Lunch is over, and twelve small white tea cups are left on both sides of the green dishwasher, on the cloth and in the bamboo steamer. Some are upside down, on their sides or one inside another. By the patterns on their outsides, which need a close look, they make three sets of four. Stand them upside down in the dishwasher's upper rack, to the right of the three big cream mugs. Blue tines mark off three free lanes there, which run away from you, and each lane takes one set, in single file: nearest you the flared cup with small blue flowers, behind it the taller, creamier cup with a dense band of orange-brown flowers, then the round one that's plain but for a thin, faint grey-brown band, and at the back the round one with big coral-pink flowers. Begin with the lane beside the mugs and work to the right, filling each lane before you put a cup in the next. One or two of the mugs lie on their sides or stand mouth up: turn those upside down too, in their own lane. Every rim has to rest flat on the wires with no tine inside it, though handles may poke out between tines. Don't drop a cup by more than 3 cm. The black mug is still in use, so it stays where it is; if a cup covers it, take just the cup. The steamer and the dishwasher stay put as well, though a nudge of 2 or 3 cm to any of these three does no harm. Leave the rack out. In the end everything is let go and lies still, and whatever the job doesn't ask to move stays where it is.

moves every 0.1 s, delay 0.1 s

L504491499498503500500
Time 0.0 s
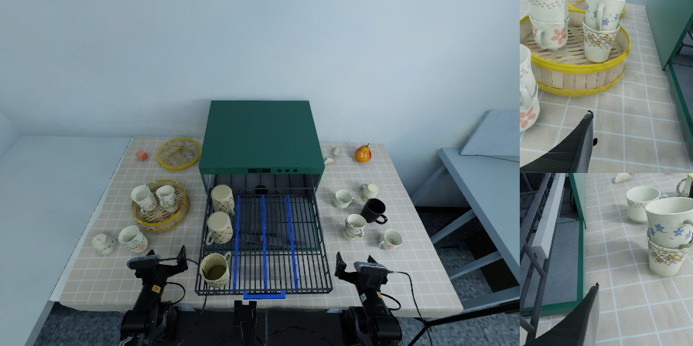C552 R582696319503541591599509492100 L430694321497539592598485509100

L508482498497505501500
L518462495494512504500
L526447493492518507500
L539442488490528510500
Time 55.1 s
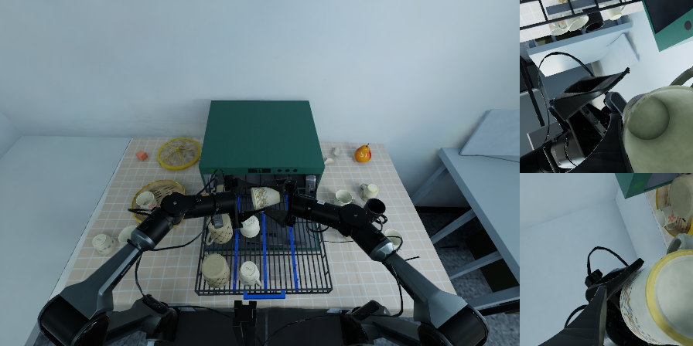C552 R506641340411522540508594466090 L505641339588532535477466591064

hold
hold
R500500500501499500460
R500499500501499500460
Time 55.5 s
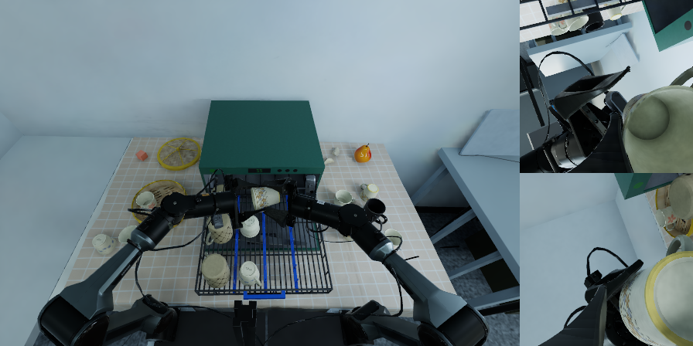C552 R506641341411522540508594466083 L505641339588532535477466591064

R500500500501500500469
R501500500500500500488
R501501500500500500489
R501501499500500500489
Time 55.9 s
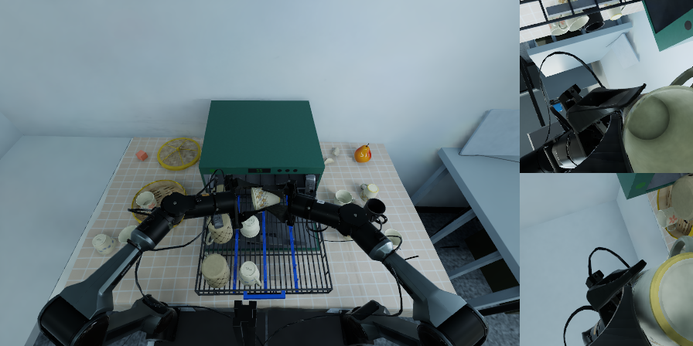C552 R506641341411522540508594467057 L505641339588532535477465591064

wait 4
L500500500499500500522
L500500500499500500522
L499500500500500500515
R500497500 L499503499
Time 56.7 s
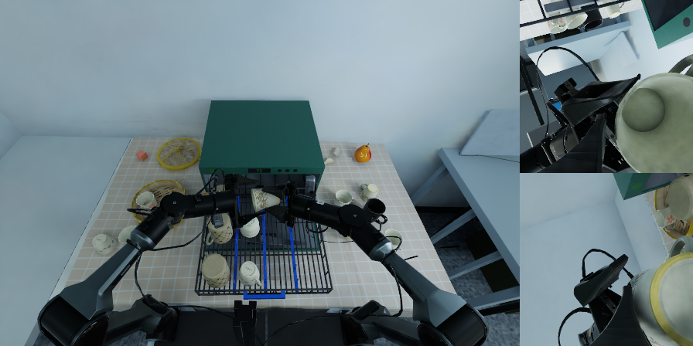C552 R506642341411523540508594466057 L505640339588531535476465591084

R500497500 L499504499
R500497500 L500504499
R500497500 L500505500
R500497500 L491501496500501501500
R500497500 L483496491501501502500
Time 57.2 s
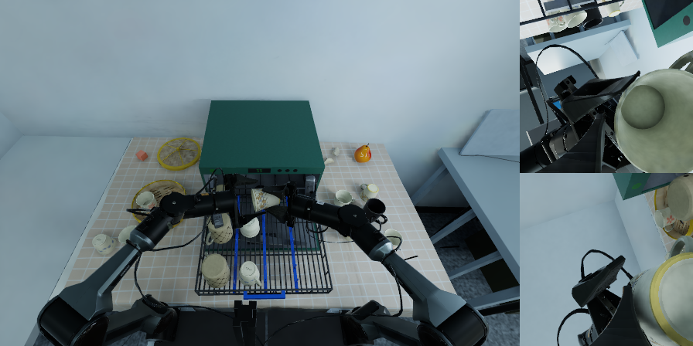C552 R506642341411523540508594466057 L504640339588531536476465591084

R500497500 L469495488504501505500
R500497500 L460498485506501509500
R497503497504497495490 L449514495512500520500
R495509494509494490490 L443527504517498529500
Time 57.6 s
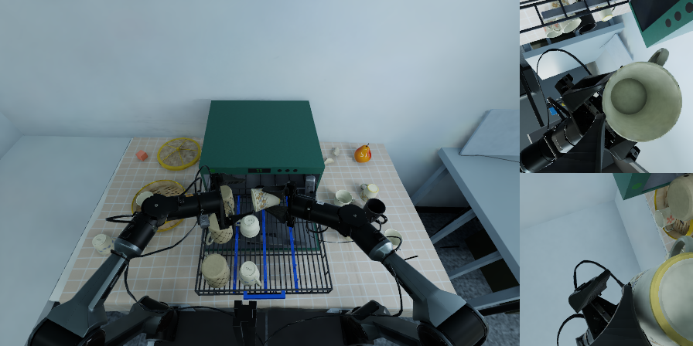C552 R506642341411523540509594467057 L492637337585534540477457587084

R490521488518488481490 L436539521519497538500
R485533483524483475490 L431544533519495543500
R483541480529478470490 L428546535516497545500
R484545480532475468490 L426546535513499545500
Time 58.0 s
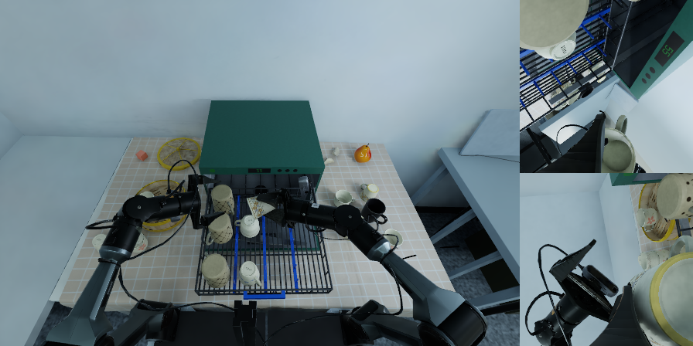C552 R502649335412535532535593492057 L471650345564556553497433575084

R488545481534473468490 L424543532509501544500
R490544483535471468490 L422541530507502544500
R493541485536470469490 L420538526504504543500
R494539486536469470490 L418536524502505543500
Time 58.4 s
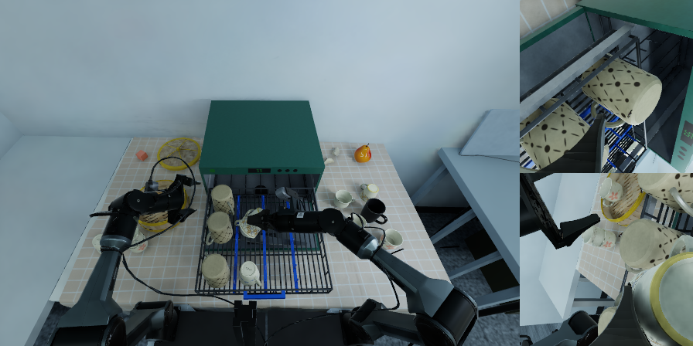C552 R499662329420555523559570540057 L447664355534574558529433568084

R496536489535469472490 L417535520498508543500
R496534491535468473490 L416534518496510543500
R497530494534468475490 L418534518493513542500
R497527495533469477490 L420534518492515541500
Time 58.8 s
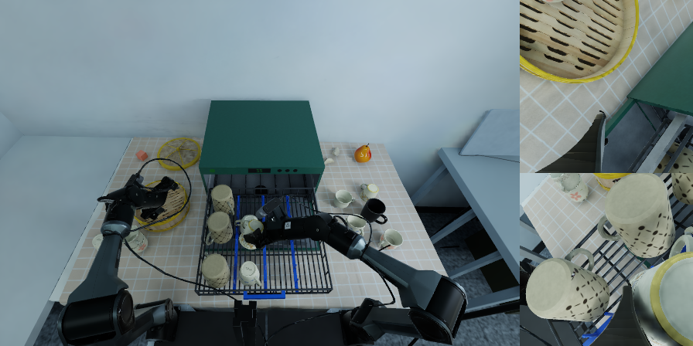C552 R497671325431570520552529580057 L422677360504584553561456566084

R497520497525476482490 L427534520490518538500
R497515498519482487490 L432535522489520535500
R498509500510490492490 L448528519491518527500
R498507501505495496490 L461521516494514520500
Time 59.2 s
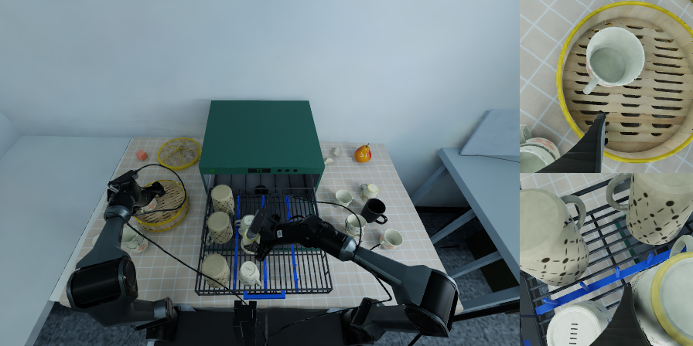C552 R497676323438576521534501594057 L401689366482588545584490554084

R499505502502499498490 L478510511497509512500
R499505502 L488503508499505507500
R499505502 L494498505500502504500
R499504502 L495498504501501503500
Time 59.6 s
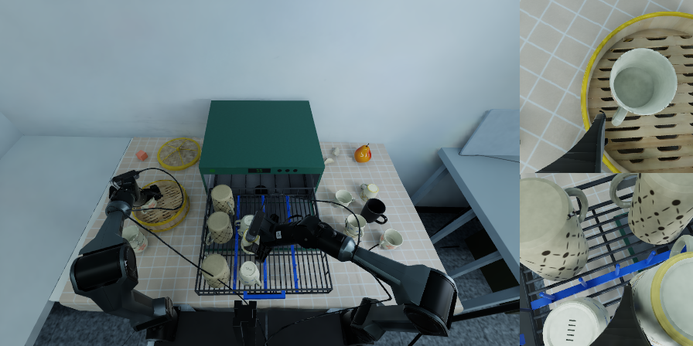C552 R496676323438576521532500595057 L396692367478587544587498548084

R499503502 L496498504
R499502502 L496498504
L497499503
L498499502
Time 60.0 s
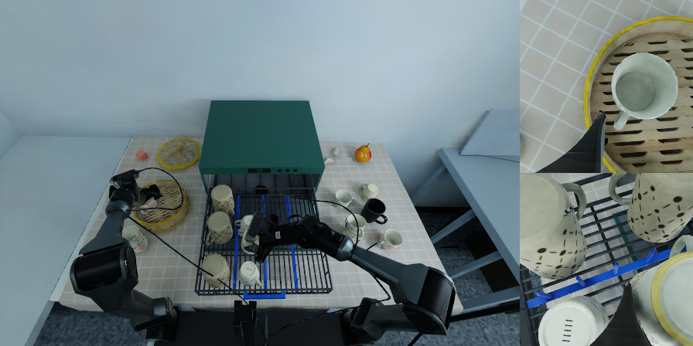C552 R496677323439576521532499595057 L396692368477586545588499548084

hold
hold
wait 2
R502509500498501500490 L498507504
R504517501497502500490 L496514508
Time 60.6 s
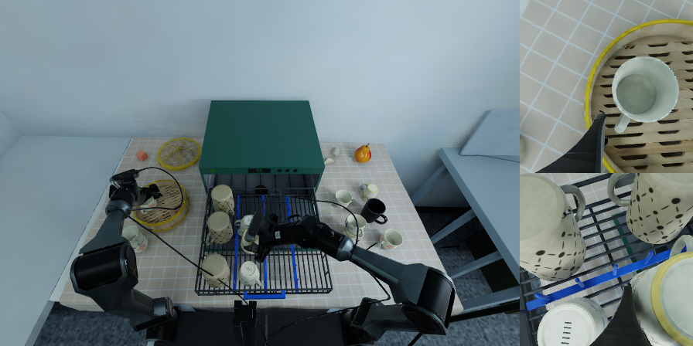C552 R496677324439576522533499594057 L395692369476586545588500547084

R504528501497502499490 L491525515
R504533501 L489534519
R503530501 L489534518
R503525502 L490529517
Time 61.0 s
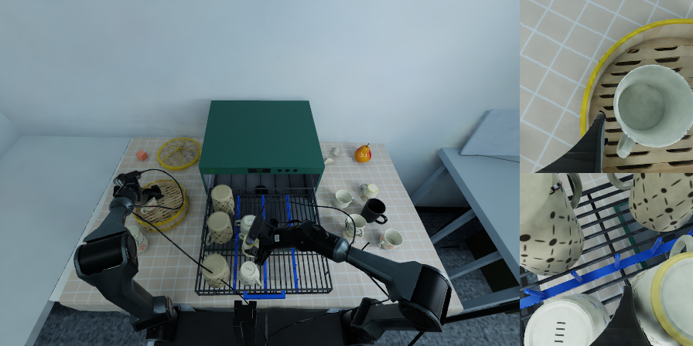C552 R497686323440577520534501594057 L392702374476587544588500547084

R500515501501499501490 L493519512
R498507500503498501490 L495511508
R498503500 L498505504
R500502499 L499501502
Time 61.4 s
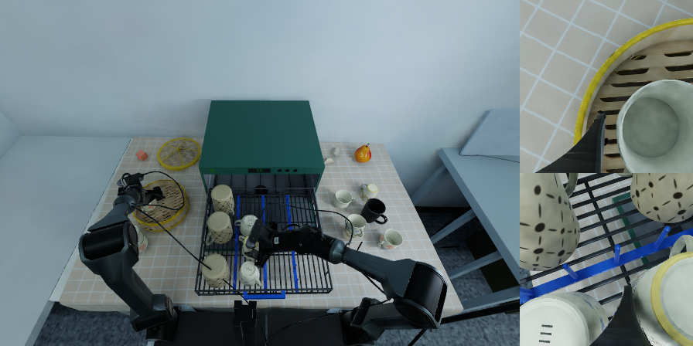C552 R496689324439576522533500594057 L391708377476586544588500547084

R501503498
R502503498
R502503498
R502503498
